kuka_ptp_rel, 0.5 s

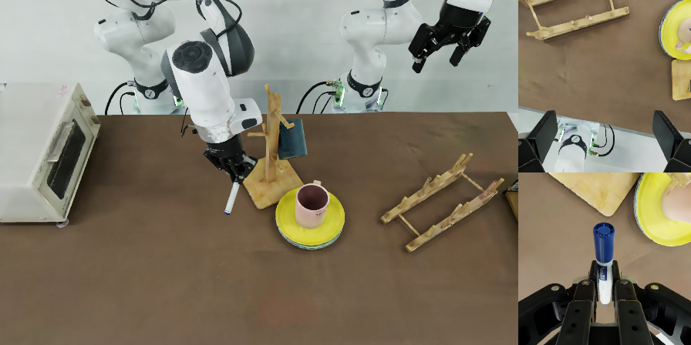R joints 28 12 -1 -103 11 121 -128, 561 -69 183, 3 17 -98, 48 86 17, 14. L joints -3 -18 -2 -104 -1 85 -17, 437 361 403, 0 0 -100, 25 -97 0, 87. Camera 1066 -35 892, -59 2 -81, 3 100 1

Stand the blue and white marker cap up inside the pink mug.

R: PTP_REL {A1 -0.59, A2 9.89, A3 1.17, A4 18.06, A5 8.34, A6 -10.74, A7 9.22}
R: GRIP(0.0)
L: GRIP(86.9)
